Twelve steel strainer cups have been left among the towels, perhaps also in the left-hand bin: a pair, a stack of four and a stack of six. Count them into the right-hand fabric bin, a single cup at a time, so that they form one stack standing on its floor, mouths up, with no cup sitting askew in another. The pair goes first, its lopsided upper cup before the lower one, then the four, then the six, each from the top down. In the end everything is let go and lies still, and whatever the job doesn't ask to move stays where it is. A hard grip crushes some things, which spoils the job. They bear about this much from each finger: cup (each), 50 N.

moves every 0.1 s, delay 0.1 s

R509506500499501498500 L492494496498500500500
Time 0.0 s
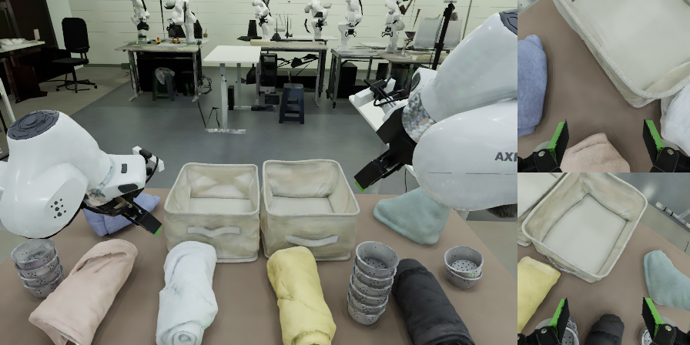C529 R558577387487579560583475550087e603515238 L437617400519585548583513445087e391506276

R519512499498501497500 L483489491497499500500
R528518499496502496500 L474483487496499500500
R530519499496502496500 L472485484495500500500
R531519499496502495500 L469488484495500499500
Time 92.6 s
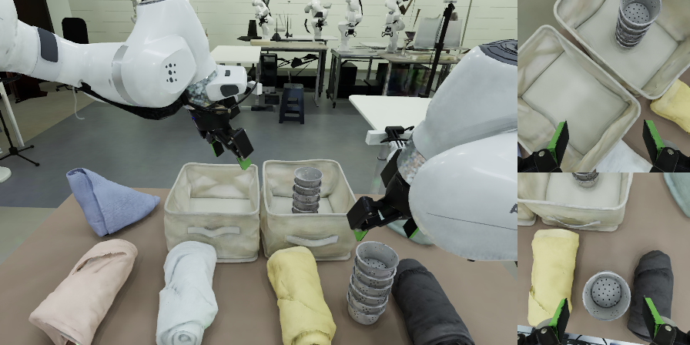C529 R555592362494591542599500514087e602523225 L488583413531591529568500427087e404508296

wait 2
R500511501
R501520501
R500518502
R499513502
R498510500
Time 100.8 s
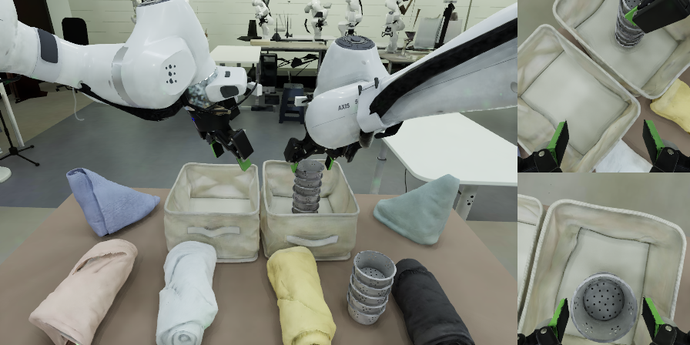C529 R535598434490591541597500523087e590513304 L488583412531591528568500427087e404508296

hold
hold
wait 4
R500487500
R500473500
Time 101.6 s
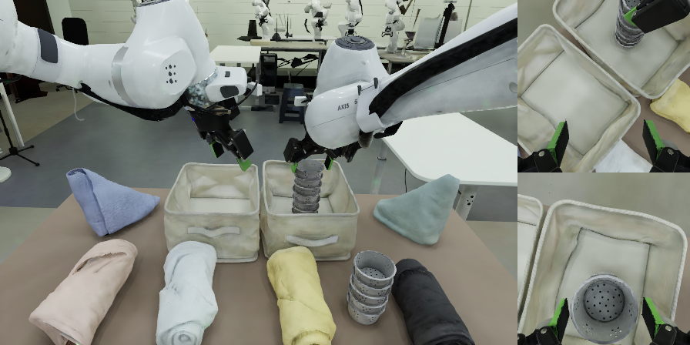C529 R534597435490590542597500523087e590512302 L488583412531591528568500427087e404508296

R506466480498501500500
R511470462497502499500
R513486455
R512498461499502499500
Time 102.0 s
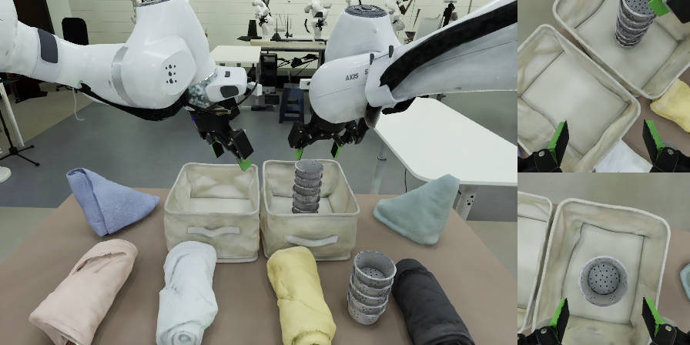C529 R537585423491591540598500521087e591509292 L488583412531591528568500427087e404508296

R511508466
R512505467499502500500
R512504465
R511505464498501500500
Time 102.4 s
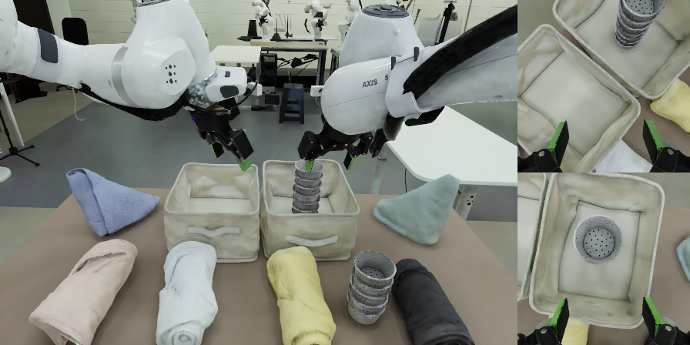C529 R542587409492592538598500519087e591507277 L488583412531591528568500427087e404508296

R510508464
R511508465498502500500
R512508465
R511508465499502499500
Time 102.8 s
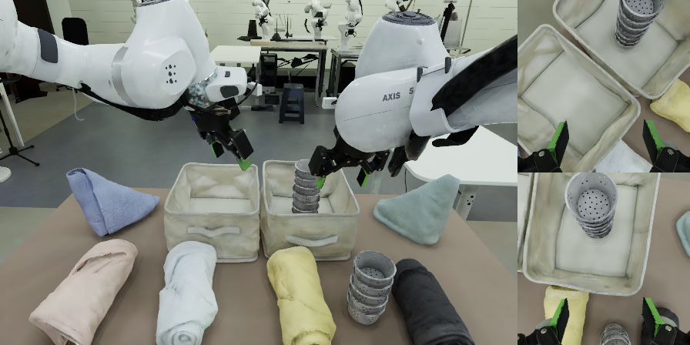C529 R545590395493593536599501517087e593508264 L488583412531591528568500427087e404508296

R511509465
R511509465499501499500
R511510465499502500500
R511510465498502500500
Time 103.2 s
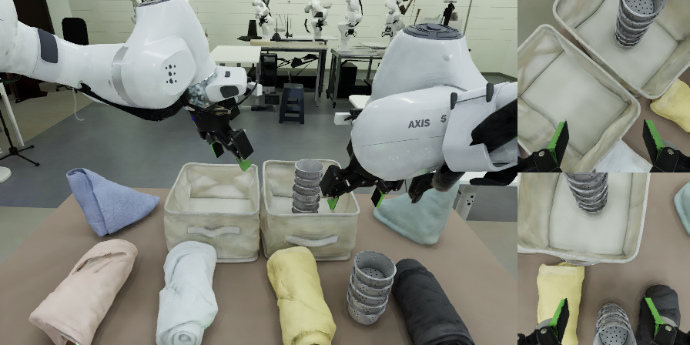C529 R550594382494594535599500515087e595510251 L488583412531591528568500427087e404508296

R511512466
R510511469
R507508480
R506508485
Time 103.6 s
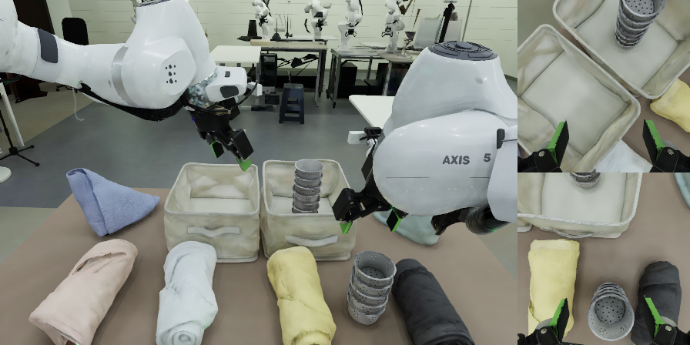C529 R553597370495594534599501514087e598514240 L488583412531591528568500427087e404508296

R505509487
R506510485
R504507487
R504505491
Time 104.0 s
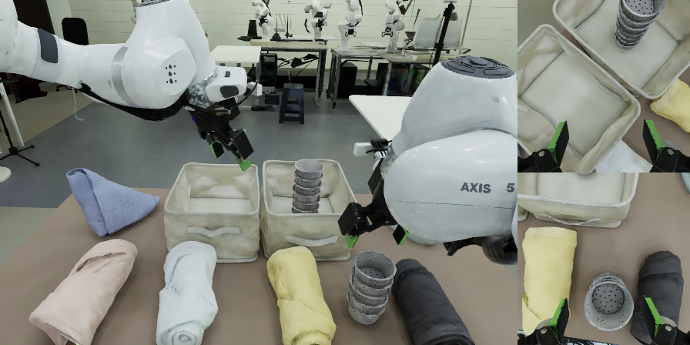C529 R554601365495594534599501514087e599516235 L488583412531591528568500427087e404508296

R503504495
R503504497
R502506496
R502508496
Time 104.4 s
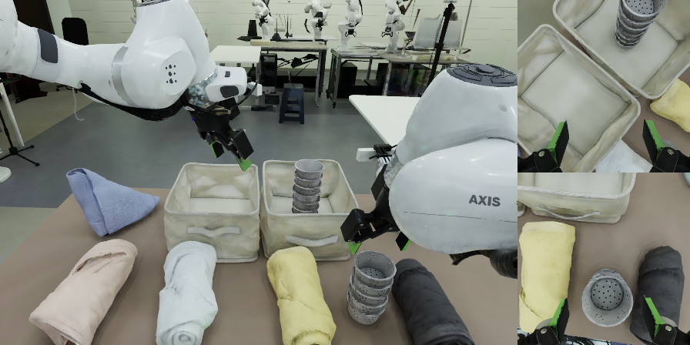C529 R555602363495594533599501514087e600517233 L488583412531591528568500427087e404508296

R502507495
R503506496
R502503497
R501502499
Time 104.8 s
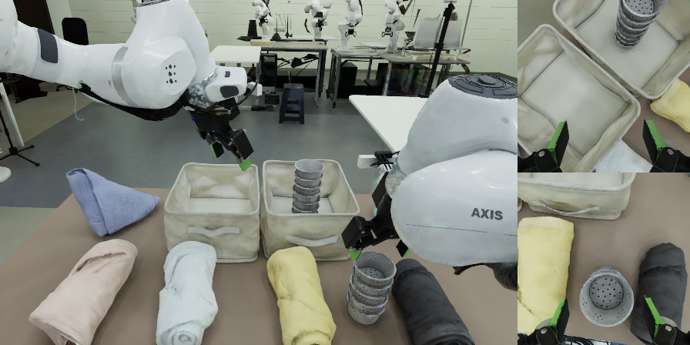C529 R555604362494594533599501514087e601518233 L488583412531591528568500427087e404508296

hold
hold
hold
hold
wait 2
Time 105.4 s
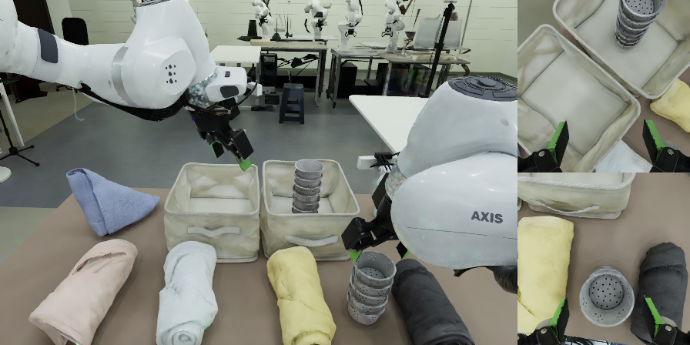C529 R555605362495594534599501514087e601518233 L488583412531591528568500427087e404508296

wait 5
R501506500
R501511500
R500513500
R498507501
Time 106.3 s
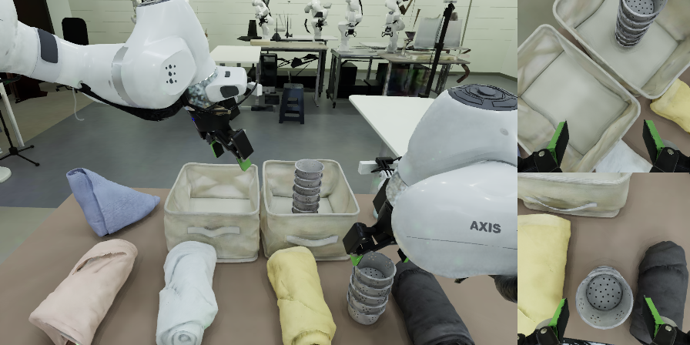C529 R556608362495594534599500514087e600518233 L488583412531591528568500427086e404508296

R498504501
R498506501
R498508501
R498509501
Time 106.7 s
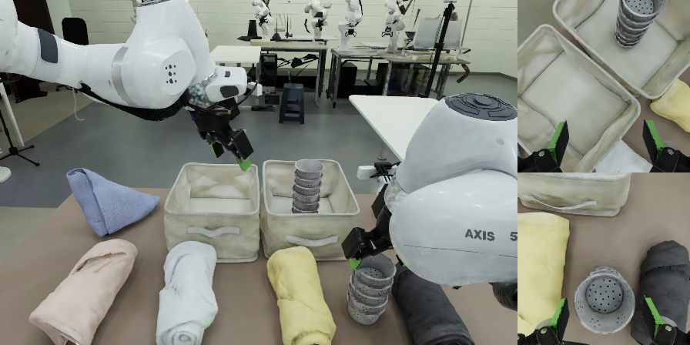C529 R556610362495594534599500514087e600517234 L488583412531591528568500427086e404508296

R499507500
R499505500500500500460
R498502501500500500460
R498501501500500500460
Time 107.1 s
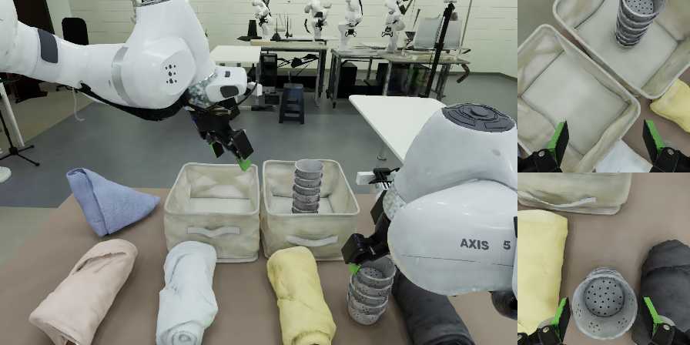C529 R556612362495594534599500514080e600517234 L488583412531591528568500427086e404508296

R499501501500500500460
R499501501500500500460
R499501501500500500460
hold
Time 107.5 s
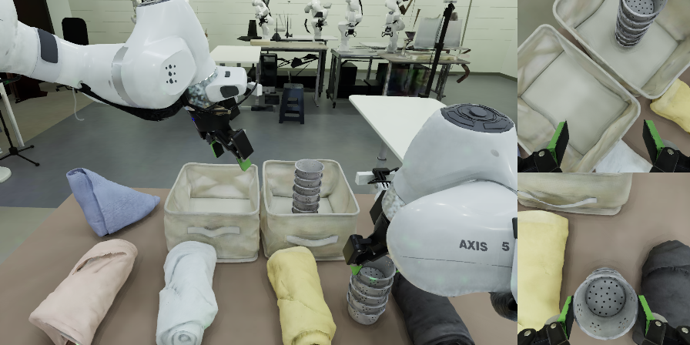C529 R556612362495594534599500514075e600517235 L488583412531591528568500427086e404508296

hold
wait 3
R500489499
R500477499
R497461512500499500490
